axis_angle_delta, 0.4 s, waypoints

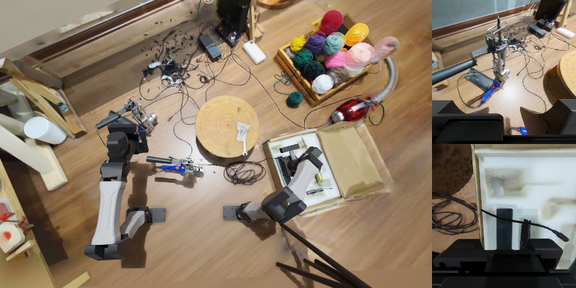R 192 -489 92, 9 5 -99, 25 -97 -3, 28. L 334 250 230, 74 0 -67, 1 -100 1, 73. Camera 107 -33 1079, 25 -8 -97, -2 -100 8

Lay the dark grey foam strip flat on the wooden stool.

right position: -0.7 -0.8 3.5; rotation: -0.32 0.95 0.01 14.1; gripper: 0.0
left position: 0.0 0.0 0.0; rotation: 0.05 1.00 -0.04 0.1
